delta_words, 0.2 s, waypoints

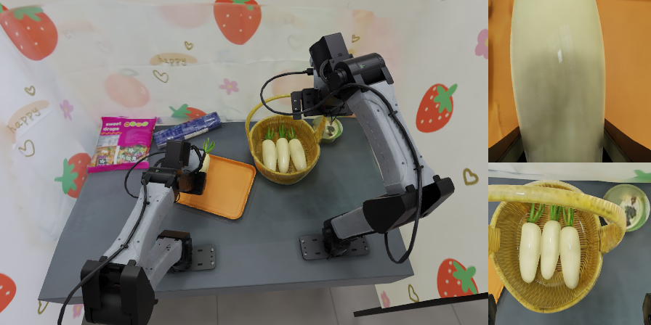R 175 535 498, -4 88 48, 100 0 9, 98. L -166 744 399, 12 88 46, 98 -2 -22, 42. Camera 841, -2 85 53, 100 2 0

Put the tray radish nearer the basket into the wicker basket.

L left 1 up 8 away 2 tipaway 1 ccw 1 close 42
